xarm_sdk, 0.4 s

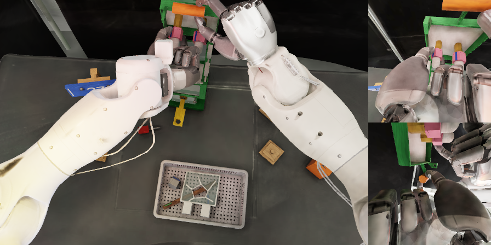R 652 -12 379, 63 72 -30, -49 7 -87, 19, tips -46 -79 197, -44 -106 196, -25 -77 96, -5 -80 91, 13 -87 82. L 660 35 283, 99 -12 -4, -11 -71 -69, 26, tips -45 78 195, -44 113 195, -25 77 98, -4 79 93, 14 85 83. Camera 237 13 950, 30 0 -95, 1 -100 0
right.set_servo_cartesian([651.9, -12.1, 379.1, -109.2, 23.3, -49.1])
right.set_gripper_position(170)
right.move_thumb(-45.8, -79.4, 196.7)
right.move_index(-43.6, -106.4, 196.1)
right.move_middle(-25.5, -77.4, 96.4)
right.move_ring(-5.2, -80.4, 90.7)
right.move_little(12.8, -86.6, 81.5)
left.set_servo_cartesian([660.0, 35.5, 283.0, -92.9, -46.2, -94.9])
left.set_gripper_position(233)
left.move_thumb(-44.7, 77.7, 195.0)
left.move_index(-44.1, 113.0, 195.4)
left.move_middle(-25.3, 77.1, 97.9)
left.move_ring(-4.0, 79.0, 93.2)
left.move_little(14.3, 84.8, 82.5)

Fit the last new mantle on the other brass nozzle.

right.set_servo_cartesian([651.8, -12.0, 379.3, -109.3, 23.3, -49.1])
right.set_gripper_position(0)
right.move_thumb(-45.9, -79.2, 196.8)
right.move_ring(-5.2, -80.3, 90.8)
left.set_servo_cartesian([660.0, 35.5, 282.9, -93.0, -46.2, -94.9])
left.set_gripper_position(345)
left.move_thumb(-44.8, 77.4, 195.1)
left.move_index(-43.9, 112.8, 195.4)
left.move_middle(-25.3, 77.0, 98.0)
left.move_ring(-4.1, 79.0, 93.1)
